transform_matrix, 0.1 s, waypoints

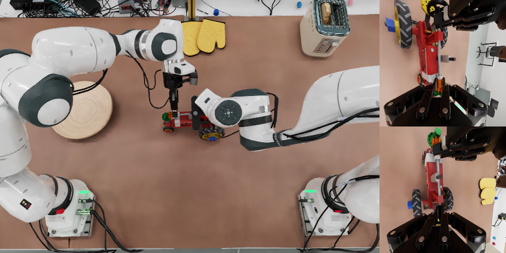R 316 -71 155, 43 4 -90, 90 5 43, 12. L 313 85 157, -68 -1 -74, -74 -4 68, 19. Camera -84 15 1045, 36 1 -93, -1 -100 -1
right matrix: -0.065 0.902 0.426 0.316 0.998 0.053 0.039 -0.071 0.012 0.428 -0.904 0.155; gripper: 0.012
left matrix: 0.033 -0.736 -0.676 0.313 -0.999 -0.037 -0.008 0.085 -0.019 0.675 -0.737 0.157; gripper: 0.019

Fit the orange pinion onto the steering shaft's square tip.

right matrix: -0.063 0.901 0.430 0.316 0.998 0.055 0.032 -0.067 0.005 0.431 -0.902 0.155; gripper: 0.000
left matrix: 0.032 -0.739 -0.673 0.313 -0.999 -0.033 -0.011 0.085 -0.014 0.673 -0.740 0.157; gripper: 0.000
